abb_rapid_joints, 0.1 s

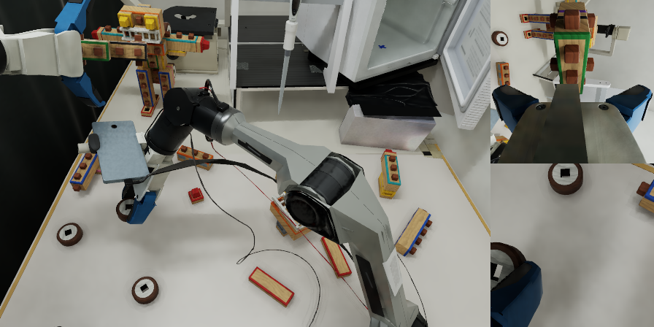R joints 47 124 -115 26 64 71, 267 184 103, -14 51 -85, 94 34 6, 48. L joints 0 71 -86 -22 53 69, 407 209 378, 84 -31 -44, 45 -5 89, 29. Camera -136 -16 705, 66 -5 -75, -3 -100 5
T_ROB_R: MoveAbsJ [47.0,123.9,-115.2,25.7,64.1,70.6], vmax, fine, tool0;
T_ROB_R: g_MoveTo 47.7;
T_ROB_L: MoveAbsJ [0.4,71.5,-85.8,-21.7,52.5,68.9], vmax, fine, tool0;
T_ROB_L: g_MoveTo 29.3;

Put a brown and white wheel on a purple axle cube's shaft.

T_ROB_R: MoveAbsJ [43.1,116.4,-106.4,30.0,64.0,65.3], vmax, fine, tool0;
T_ROB_R: g_MoveTo 4.6;
T_ROB_L: g_MoveTo 0.0;
